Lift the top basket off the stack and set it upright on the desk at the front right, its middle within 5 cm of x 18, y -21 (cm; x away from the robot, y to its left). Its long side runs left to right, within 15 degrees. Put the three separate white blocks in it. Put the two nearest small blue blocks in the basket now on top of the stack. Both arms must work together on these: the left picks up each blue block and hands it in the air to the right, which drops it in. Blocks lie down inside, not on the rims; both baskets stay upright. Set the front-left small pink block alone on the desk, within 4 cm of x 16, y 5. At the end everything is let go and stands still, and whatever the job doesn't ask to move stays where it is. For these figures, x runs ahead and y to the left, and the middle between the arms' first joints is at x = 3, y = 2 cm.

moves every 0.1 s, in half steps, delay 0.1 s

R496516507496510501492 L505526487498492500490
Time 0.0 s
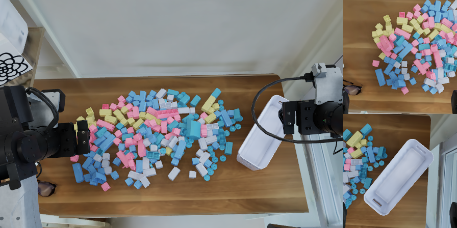C567 R571642311498587549600497510098 L435643299499589546600498506098

R491532514490520500492 L511554476496484499490
R493532513490520500500 L511544476498484500495
R496538518488526500488 L512542472500482502487
R496538520490532500488 L510548471502478502487
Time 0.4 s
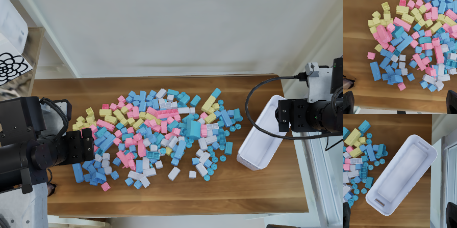C567 R570645313500590544600498504088 L437651296498591542599496511086

R493546523488536500494 L514564464498474502494
R493550523486538499488 L512568464498472502487
R495550523486540499488 L510568463498470502488
R496546522488538498495 L509566465498470502494
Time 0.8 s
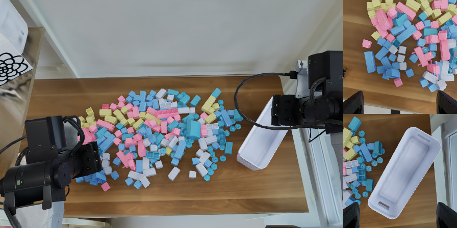C567 R567652316506593537600498490071 L440663290494592539598497522067

R496546522488538498489 L509564465498468502486
R494544521488538498489 L507566467498468502487
R493546523488538498494 L507568467498468502494
R497530516492528498500 L503542478502476502500
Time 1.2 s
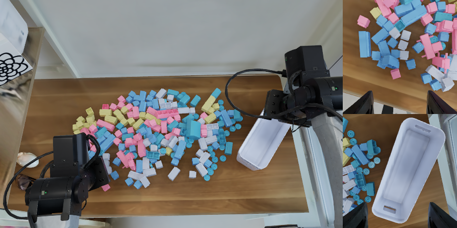C567 R566660319511596527597496475058 L443676283489593534594498535052

R497528516494530499488 L503544478502476502488
R494528517493532496488 L504552478502474502488
R492534521491532496495 L508562471498474502494
R490540527491536496489 L503566478500474502492
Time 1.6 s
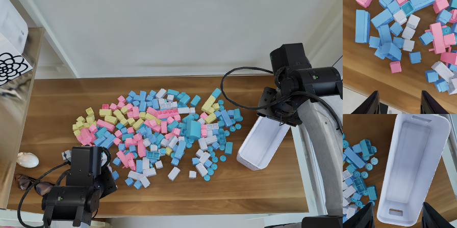C567 R564667321515597518592493462046 L445686279486594530590499544040

R492538527493536496489 L499560487502476502493
R493534525495534497495 L496554489501480504500
R494518517498524498500 L497532495501486504500
R499514514500518498495 L494522501504492503500
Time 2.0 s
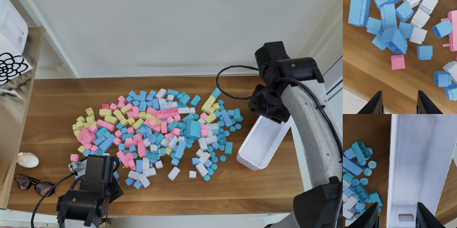C567 R563675324517598508586489449036 L446697275483595527584500554033

R501514515503512496495 L492520509504494503500
R501520515503510496500 L491522506
R503524513501508496500 L491518504
R503526507499508496500 L491516502
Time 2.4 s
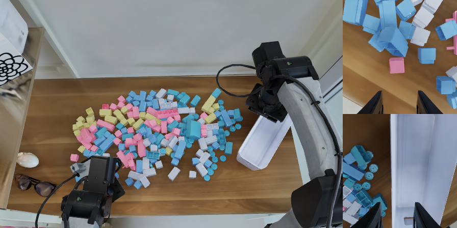C567 R563677325518598507583489445031 L446700276483595527583499555033

R505528503497506495500 L491512504
R505528503497506495500 L491512504
R505526503497506495500 L491512504
R505526503497506495500 L491512502
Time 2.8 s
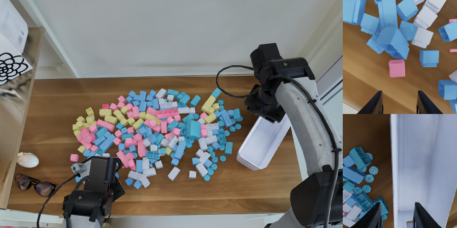C567 R563680326518598506581489443031 L446703277483595527583499556033

R505520503499506496500 L491508502
R505514503 L491504502
R506510501 L493502503
R506510501 L494500501
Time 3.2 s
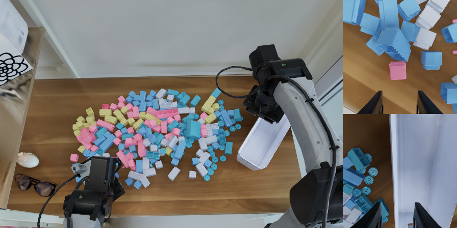C567 R563682326518598505581488442031 L445704277482595527582499557033

R506510501 L494500501
R506508501 L493500503
R504506501 L496500501
R504504501 L496500501
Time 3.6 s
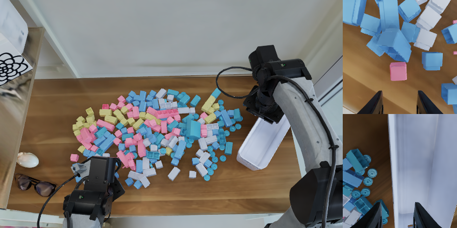C567 R563682326519598505580488441031 L445704277482594527583499556033

R502504500
hold
hold
hold
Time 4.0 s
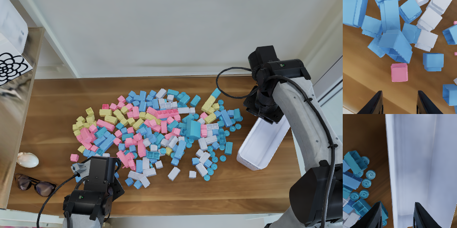C567 R564683326520598505579487441031 L444704277481594527583500556033

hold
R499514504 L500514502500498500500
R501528506500498500500 L497526504500496500500
R500526502 L498524500
R502524498 L496524499498494500500
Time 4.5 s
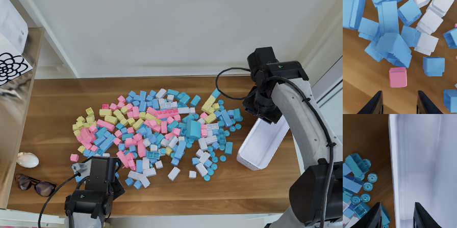C567 R563685327520598506579487441031 L444706278481594528583500556033

R502520500 L497522504500494500500
R504522501 L496524501498492500500
R504518501 L498520500498494500500
R504516501 L495516503
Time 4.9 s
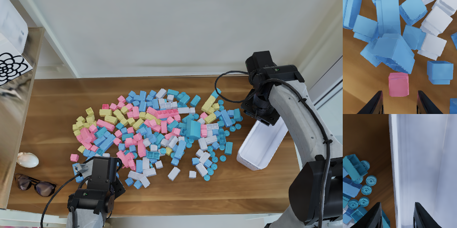C567 R563689328520598506579487441031 L444710278480594527582501557033

R504516501 L495514505
R506516499 L493514505
R506516499 L495512505
R504510499 L498508502
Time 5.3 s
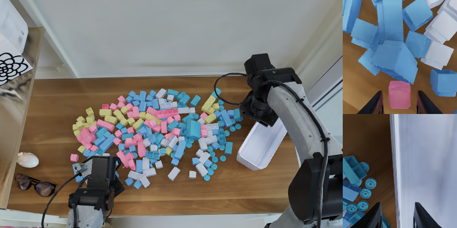C567 R563692328520598506579487441031 L443712280479594527580500559033

R504504499 L502504498
R504500499498496502469 L502502498498500498474
R504500501498496502469 L504502499500500498474
R504500501500496500492 L504502499500500498488
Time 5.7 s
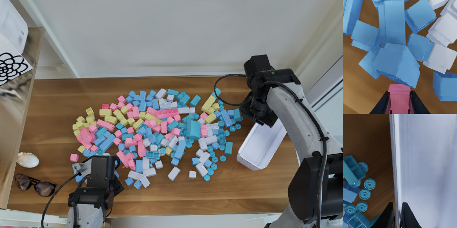C567 R563693328520598505580487441005 L442713280479594527580501559018

L504502499500500498490
L504502499500500498490
L504502499500500498490
hold
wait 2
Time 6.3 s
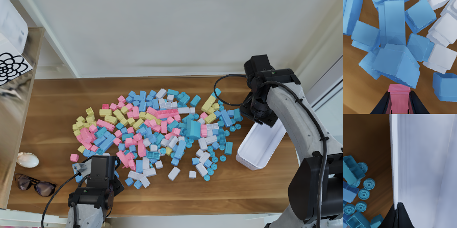C567 R564693328520598505580487442001 L442713280479594527580501559018

hold
hold
R499476506502500502500 L504484501
R498452512505500503500 L507466504504500499490
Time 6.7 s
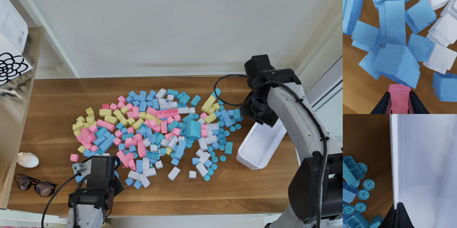C567 R564693328520598505580486442001 L442713280479594527580500560018

R497424516503500505500 L509454504
R494404519502500509500 L512446511508502500490
R493400515499502514500 L524440511510506500490
R492406507494506517500 L538442504510508500490
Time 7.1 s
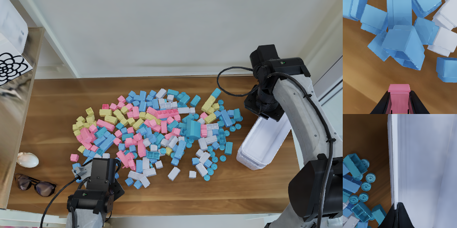C567 R565683328518598503580487442001 L444710276480595524581502559018

R495430487494516517500 L547446498510510500490
R496452471497524516500 L550448494512510502490
R499476445498536512500 L557454493512510502490
R501484429500548508500 L562460495514508503490
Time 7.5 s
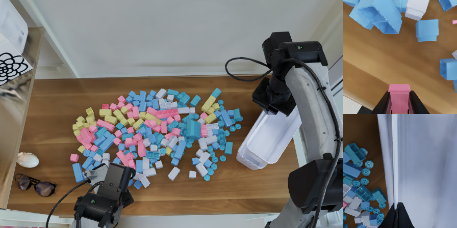C567 R566675325512599495577488438001 L452706271484596524587502550018

R499482436505542505500 L546464505514502501490
R502480433507546504500 L547468508512500500490
R503486427505550503500 L558472506510504502490
R502486439504542503500 L549474508510504502490
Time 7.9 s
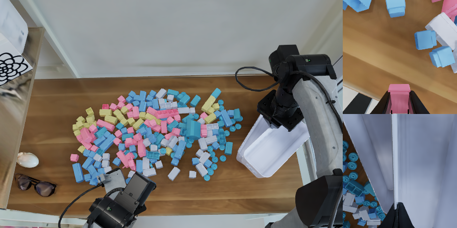C567 R567676313508599490564487424001 L462705268486595527590501543018

R502488439506546501500 L555478511510502500490
R504492429506548501500 L565480513512504500490
R502490439504542503500 L556478514512504500490
R502490439506546501500 L564482517513504499490
